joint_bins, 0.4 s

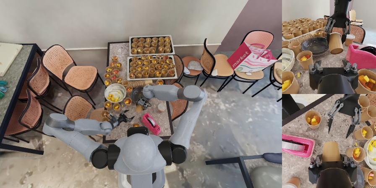R joints -125 -65 77 101 33 -1 -47, 427 -23 115, -2 27 -96, 61 76 20, 65. L joints 138 33 -55 -128 -71 -18 -24, 386 52 101, 54 -67 -50, -78 -63 0, 77. Camera -85 -9 1356, 47 -3 -88, -7 -100 -1

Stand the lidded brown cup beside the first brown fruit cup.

160 146 118 166 80 130 142 165 92 106 139 110 121 149 142 222
